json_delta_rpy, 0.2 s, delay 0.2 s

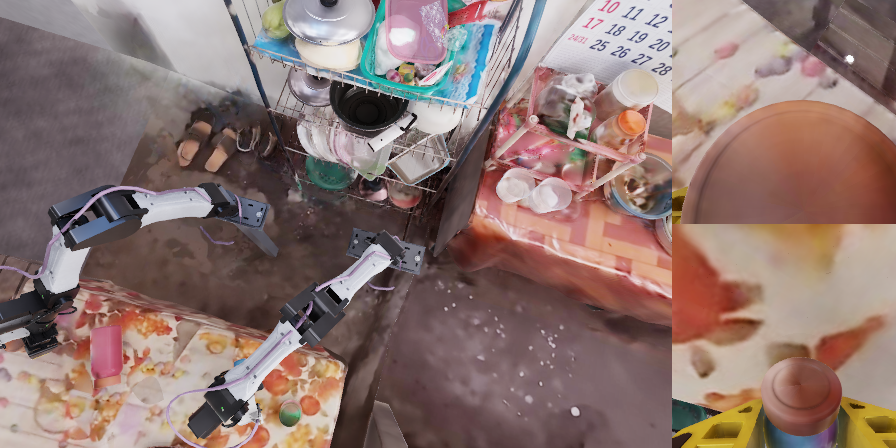R -417 45 -174, 3 14 -99, -57 81 9, 32. L -469 578 -116, -61 50 -61, 63 77 0, 68. Camera -212 -145 868, 23 7 -97, 27 -96 0

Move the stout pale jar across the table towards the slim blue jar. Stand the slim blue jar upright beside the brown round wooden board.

{"right": {"position": {"x": -7.7, "y": 3.5, "z": 13.2}, "rotation": {"roll": -3.3, "pitch": 11.5, "yaw": -3.7}, "grip": 0.00}, "left": {"position": {"x": 6.5, "y": -51.0, "z": 18.8}, "rotation": {"roll": 1.6, "pitch": 0.8, "yaw": 13.6}, "grip": 0.30}}
